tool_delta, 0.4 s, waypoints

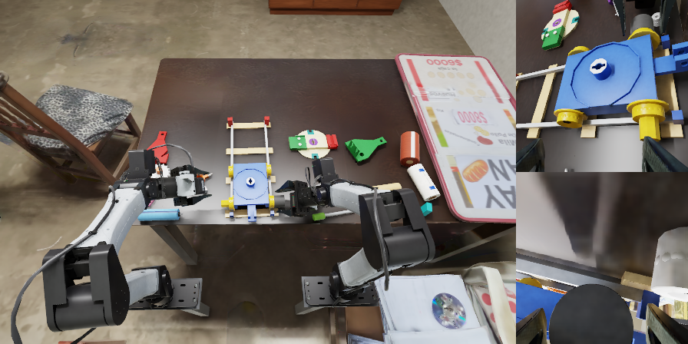R 86 803 367, -73 66 16, 5 29 -96, 63. L -142 696 371, 80 49 36, 15 42 -90, 62. Camera 843, 1 86 51, 100 -2 0

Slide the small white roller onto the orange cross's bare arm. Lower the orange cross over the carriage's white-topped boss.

R500499471500502500501 L464485499511460441499
